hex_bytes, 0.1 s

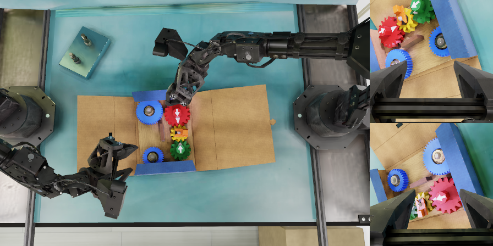R -28 689 205, -51 81 -28, 27 46 84, 61. L -143 703 26, 57 78 28, -27 50 -83, 64. Camera 823, 0 98 18, 100 0 0

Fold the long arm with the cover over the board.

7B38117C77DA80286D0D07C77FD7E87E77FE858000
